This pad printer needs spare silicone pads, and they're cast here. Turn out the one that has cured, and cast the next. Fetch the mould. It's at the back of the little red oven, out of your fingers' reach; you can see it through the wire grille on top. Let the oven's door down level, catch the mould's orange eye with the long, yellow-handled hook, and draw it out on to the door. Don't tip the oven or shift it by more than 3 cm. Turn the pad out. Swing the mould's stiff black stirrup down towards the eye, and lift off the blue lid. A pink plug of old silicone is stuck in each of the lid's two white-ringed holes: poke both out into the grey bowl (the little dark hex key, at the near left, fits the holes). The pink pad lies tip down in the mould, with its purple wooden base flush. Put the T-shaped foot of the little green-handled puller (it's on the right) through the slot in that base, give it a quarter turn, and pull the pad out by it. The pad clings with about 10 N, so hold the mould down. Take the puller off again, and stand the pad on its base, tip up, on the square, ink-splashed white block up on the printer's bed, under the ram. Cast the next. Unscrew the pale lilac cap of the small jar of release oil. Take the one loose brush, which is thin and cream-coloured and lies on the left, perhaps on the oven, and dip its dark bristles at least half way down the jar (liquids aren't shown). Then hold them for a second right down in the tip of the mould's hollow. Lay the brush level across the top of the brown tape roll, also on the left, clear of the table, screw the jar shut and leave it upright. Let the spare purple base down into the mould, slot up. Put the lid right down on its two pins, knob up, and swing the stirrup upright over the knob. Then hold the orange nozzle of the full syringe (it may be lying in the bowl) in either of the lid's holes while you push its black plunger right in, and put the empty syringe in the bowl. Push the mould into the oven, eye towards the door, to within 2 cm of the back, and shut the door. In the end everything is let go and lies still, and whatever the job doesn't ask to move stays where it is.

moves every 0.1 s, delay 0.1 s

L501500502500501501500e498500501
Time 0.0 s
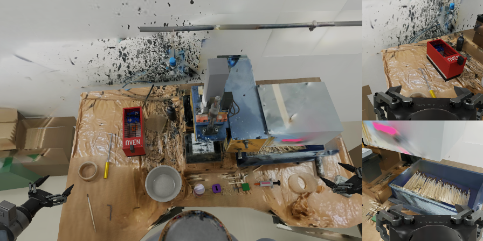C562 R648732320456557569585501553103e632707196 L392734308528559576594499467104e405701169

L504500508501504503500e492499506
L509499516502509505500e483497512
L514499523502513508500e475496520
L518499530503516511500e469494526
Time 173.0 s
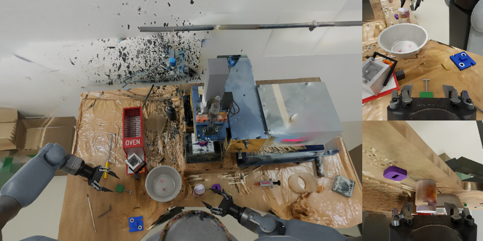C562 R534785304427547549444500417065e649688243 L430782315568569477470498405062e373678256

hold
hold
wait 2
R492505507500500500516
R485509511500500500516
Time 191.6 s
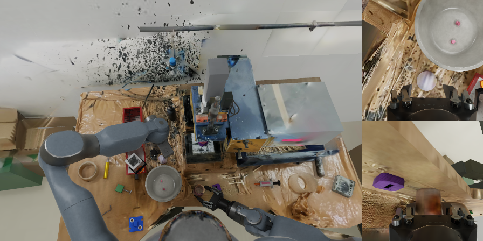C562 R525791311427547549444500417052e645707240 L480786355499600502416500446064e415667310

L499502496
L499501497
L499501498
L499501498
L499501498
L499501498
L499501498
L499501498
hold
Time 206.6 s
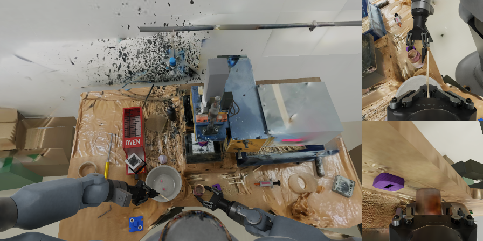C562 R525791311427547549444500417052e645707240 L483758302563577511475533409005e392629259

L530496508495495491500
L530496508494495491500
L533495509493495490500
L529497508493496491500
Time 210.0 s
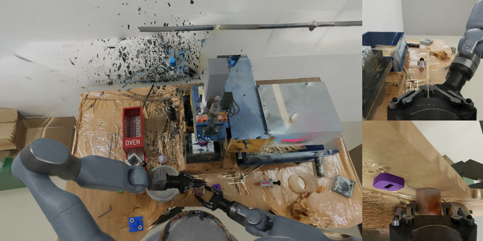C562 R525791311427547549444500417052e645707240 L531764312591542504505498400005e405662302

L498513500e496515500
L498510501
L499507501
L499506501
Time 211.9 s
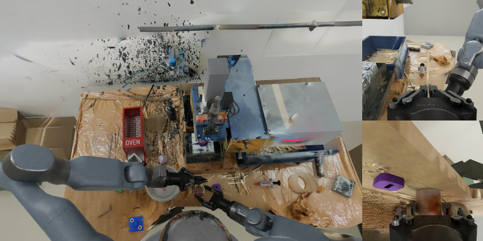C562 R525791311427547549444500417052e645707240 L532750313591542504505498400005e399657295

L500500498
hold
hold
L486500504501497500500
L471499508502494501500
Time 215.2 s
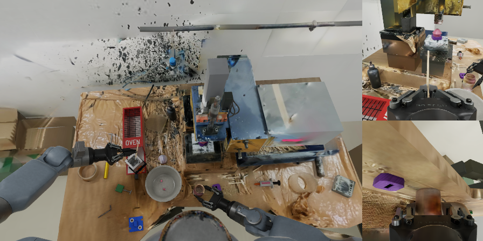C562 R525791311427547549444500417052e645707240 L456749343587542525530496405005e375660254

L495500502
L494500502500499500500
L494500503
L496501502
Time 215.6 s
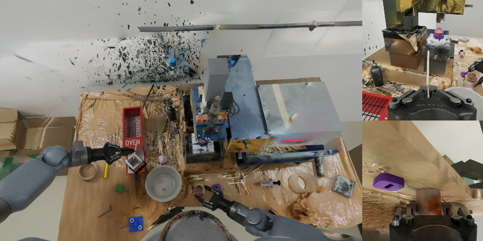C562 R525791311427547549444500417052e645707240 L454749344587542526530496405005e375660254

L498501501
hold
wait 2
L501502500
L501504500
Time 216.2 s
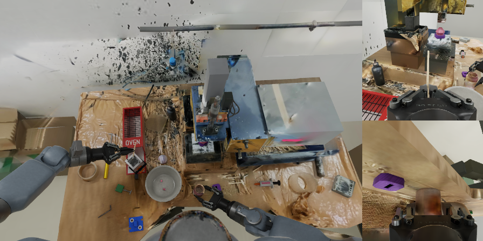C562 R525791311427547549444500417052e645707240 L454749344587542526531497405005e375660254

L501505500
L500504501
L500504501
L500505501
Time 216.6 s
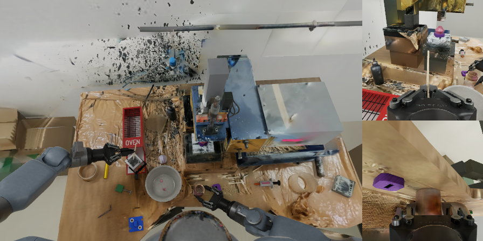C562 R525791311427547549444500417052e645707240 L454751344587542526530496405005e375661255

L501505500501500500500
L500505500
L500505500
L500505501
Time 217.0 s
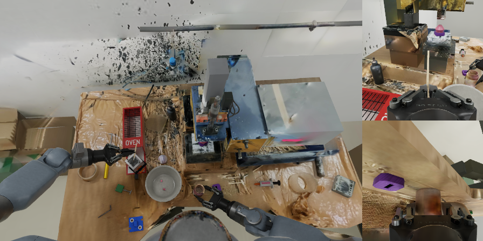C562 R525791311427547549444500417052e645707240 L454753344587542527531497405005e375661256

L501505500
L501505500e499505498
L500505500e498505498
L499505501
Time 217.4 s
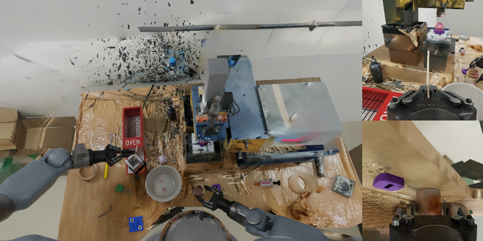C562 R525791311427547549444500417052e645707240 L454755344587542526530497405005e375662257

L500506500
L500505500
L500505500
L500505501
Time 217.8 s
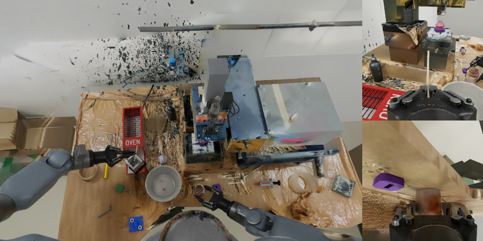C562 R525791311427547549444500417052e645707240 L454757344587542527531497405005e375663257

L500506501e499505499
L500505501e498506497
L499505500
L499505500
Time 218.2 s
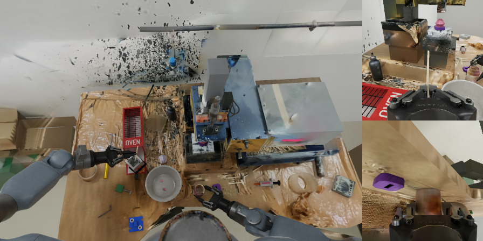C562 R525791311427547549444500417052e645707240 L454759344587542526530497405005e375665258

L499505500
L500505500
L500505501
L500505501
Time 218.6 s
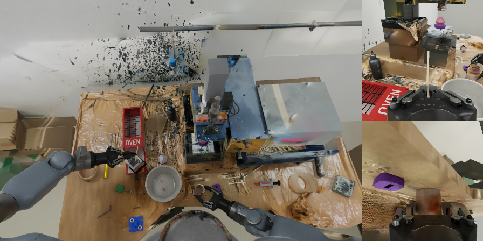C562 R525791311427547549444500417052e645707240 L454760344587542526530497405005e375666259

L500505501e498506498
L500505501e498507496
L499505500
L500506499
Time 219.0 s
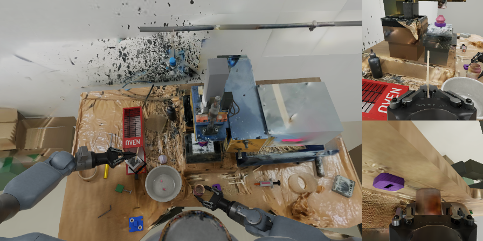C562 R525791311427547549444500417052e645707240 L454762344587542526530497405005e375667259

L500505500
L500505500
L500503501
L500503501
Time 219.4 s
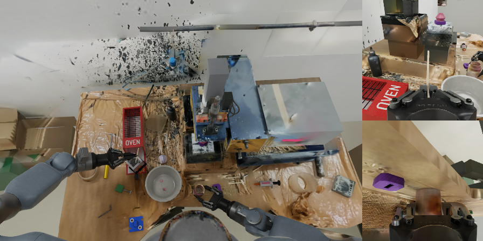C562 R525791311427547549444500417052e645707240 L454764344587542526530497405005e375668260

L500503501e498505496
L500503501e498506495
L499503500
L499503499
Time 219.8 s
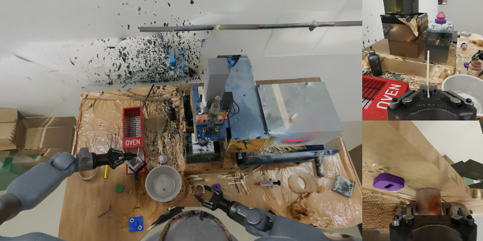C562 R525791311427547550444500417052e645707240 L454765344587542527530497405005e374670259

L499503500
L500503500
L500502500
L500500500
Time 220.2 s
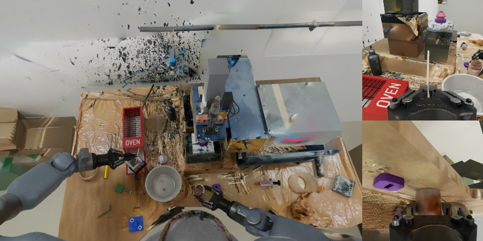C562 R525791311427547550444500417052e645707240 L454765344587542527530497405005e374670260

hold
hold
hold
hold
hold
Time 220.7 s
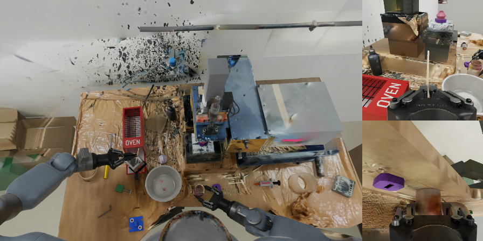C562 R525791311427547549444500417052e645707240 L454765344587542527531497405005e374670260

hold
hold
hold
hold
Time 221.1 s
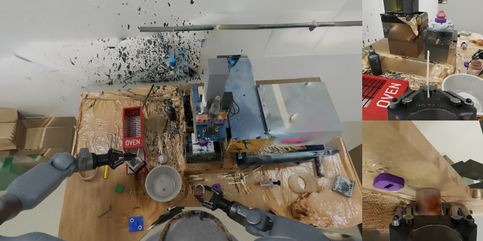C562 R525791311427547550444500417052e645707240 L454765344587542527530497405005e374670260

hold
hold
hold
hold
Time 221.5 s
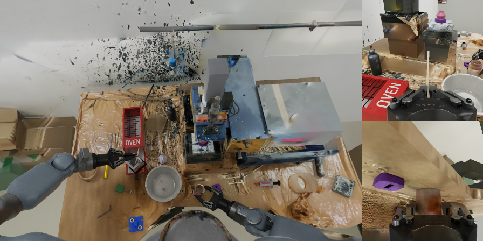C562 R525791311427547549444500417052e645707240 L454765344587542527530497405005e374670259

hold
L500483500
L500465500
L502454502
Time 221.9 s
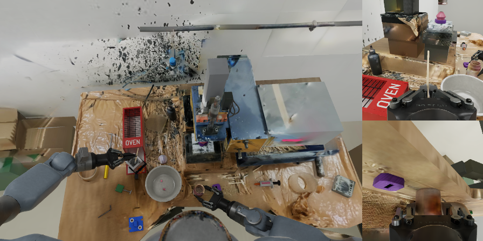C562 R525791311427547549444500417052e645707240 L454759344586543527531497405005e373670255

L502454501
L502472500
L502490501
hold
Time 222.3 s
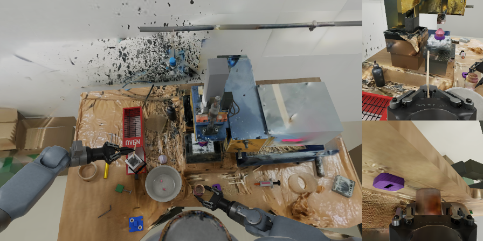C562 R525791311427547550444500417052e645707240 L454748344587542527531497405005e372669247

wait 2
L489503498497503507500
L477507495494505514500
L471504499495505516500
L471505498494505516500
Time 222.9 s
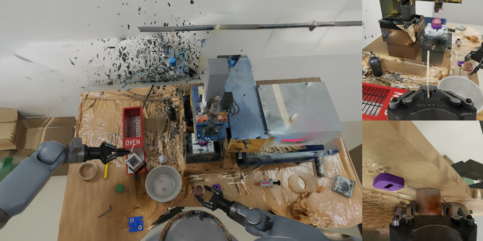C562 R525791311427547550444500417052e645707240 L446751342580557518525495403005e373666248

L471507498493505517500
L471507498493505517500
L471509498493505516500
L470511498493506516500
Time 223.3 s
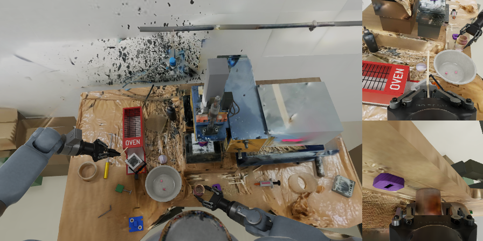C562 R525791311427547550444500417052e645707240 L434754340564576505519491402005e375659254

L470514497493506517500
L470516496493505517500
L471518494492505516500
L471519495492506516500
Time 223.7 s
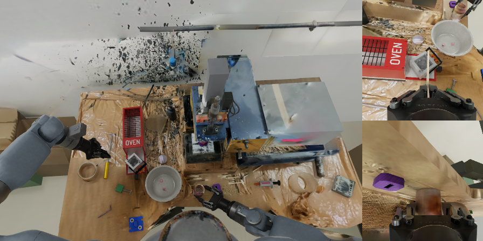C562 R525791311427547550444500417052e645707240 L422760338543590492513485402005e381651264

L471521495492506516500
L471522495492506516500
L471524495492506516500
L472524495492505516500
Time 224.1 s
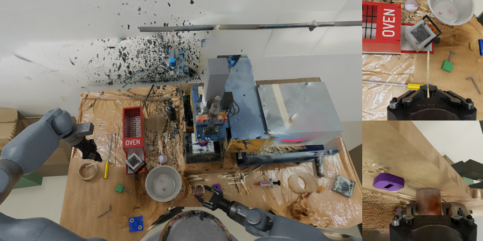C562 R525791311427547550444500417052e645707240 L410769337520596479508477403005e388647275

L482515497495503510500
L484514498496503509500
L480517498495504511500
L483518497495504510500e519501526
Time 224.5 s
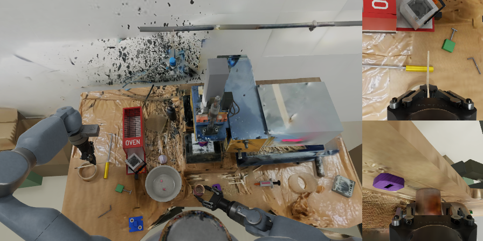C562 R525791311427547550444500417052e645707240 L402775336502596472507472404005e394646285

L490510499497502505500e512500515
L492507499498501504500
L490508499498501505500
L491509499497502505500
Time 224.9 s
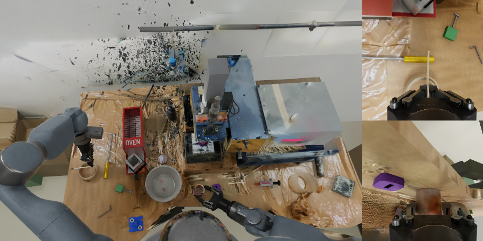C562 R525791311427547550444500417052e645707240 L397779335494595468507469405005e399647291

L492507499498502504500
L494505500498501504500
L495504500499501503500
L496504500499501502500
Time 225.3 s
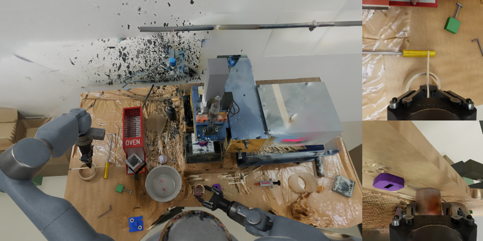C562 R525791311427547550444500417052e645707240 L395781335488593466506467406005e401649294

L496504499499501502500
L496504500499501503500
L496503500
L497502501
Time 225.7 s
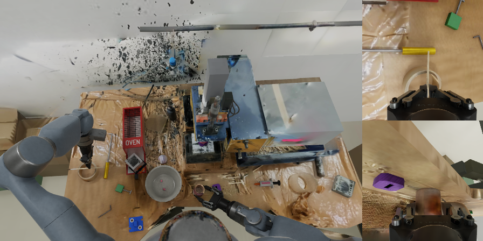C562 R525791311427547550444500417052e645707240 L393783334485593465506466406005e403649296

L498501501e505500505
Le505499505
hold
L500499502
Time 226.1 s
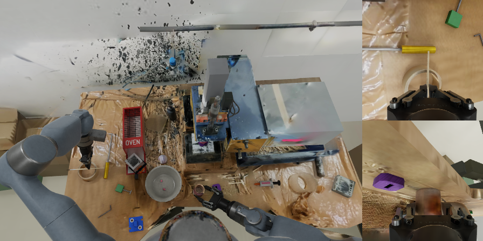C562 R525791311427547550444500417052e645707240 L393783334485592465507465406005e404649296

L500499502
L500499502
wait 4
L501502500
L501504500
L500506499
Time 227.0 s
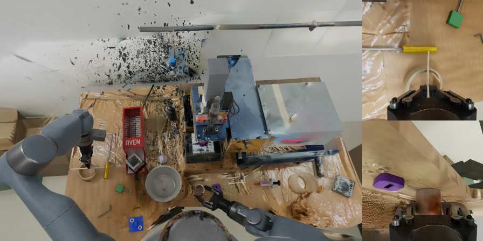C562 R525791311427547550444500417052e645707240 L393783335485593465507466406005e404649297

L500505499
L501505499
L501506500
L501507499
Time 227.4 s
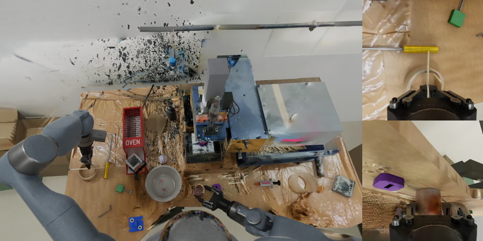C562 R525791311427547550444500417052e645707240 L393785335485593465507466406005e404650297

L501505500
L502504500
L502504500
L501504499
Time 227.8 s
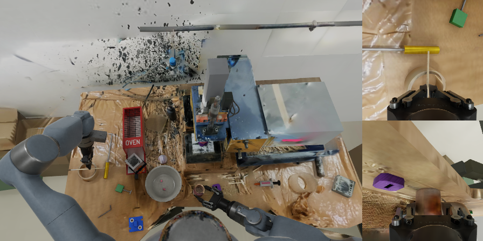C562 R525791311427547550444500417052e645707240 L393787335485593465507466406005e404651298

L500500500
hold
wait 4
L500501500500500500530
L500500500500500500530
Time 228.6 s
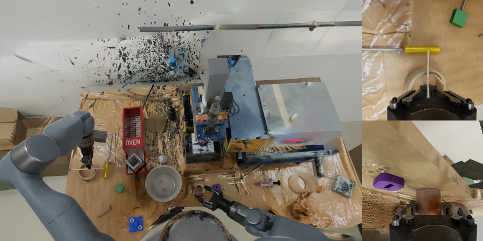C562 R525791311427547550444500417052e645707240 L393787335485593465507466406012e404651298

L500500500500500500522
L500500500500500500506
L502486504
L503473507
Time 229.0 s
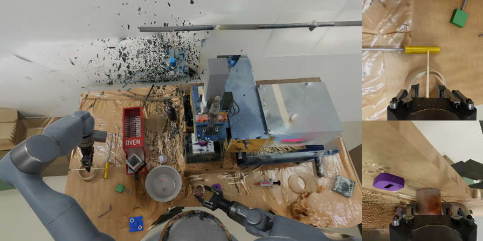C562 R525791311427547550444500417052e645707240 L393785335485592465507465407034e404650297

L503465509
L502465504
L501479501
L501494500
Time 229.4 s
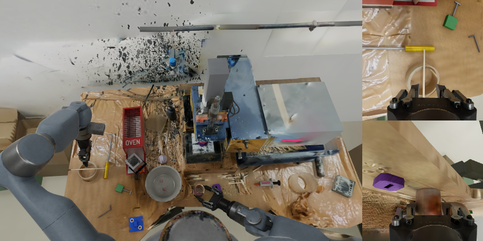C562 R525791311427547550444500417052e645707240 L394772338485593466507467406034e405644295

L501501497
L500501498
L500501498
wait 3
L517495510502505500500e507494502
L560481535508518498500e524480507
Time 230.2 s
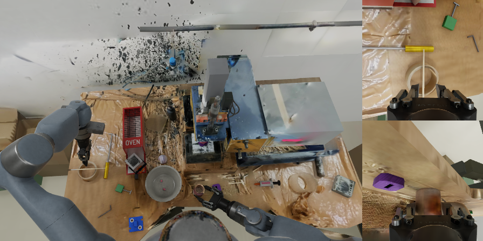C562 R525791311427547550444500417052e645707240 L395772338484593466505466406034e409640295

L610463556514533497500e543463510
L636454548515540497500e555456507
L626461521512537498500e552461501
L582477502507525499500e535474498
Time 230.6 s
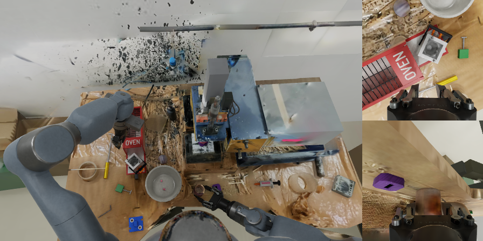C562 R525791311427547550444500417052e645707240 L445756356479598495456486411034e423629297

L532492497502511500500e514490498
L504498499
hold
hold
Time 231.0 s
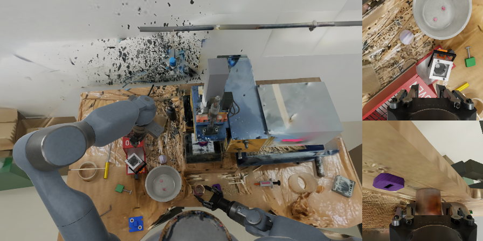C562 R525791311427547550444500417052e645707240 L453754355478598499448487415034e429627298

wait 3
L505508502500503499500e498506505
L519529503499511497500e492524517
L537555500497519493500e486547529
L550570494496523489500e483563533
L552569490496522487500e482568528
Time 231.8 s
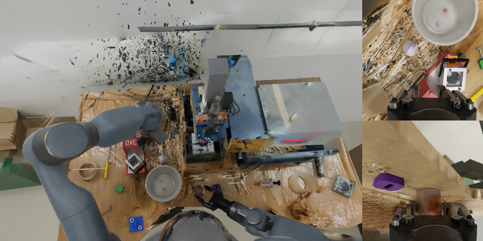C562 R525791311427547550444500417052e645707240 L467773357486599501427491432034e426640305

L545557489497517488500e485561519
L530536492499510492500e491541510
L513515496500504497500e496517504
L504503499
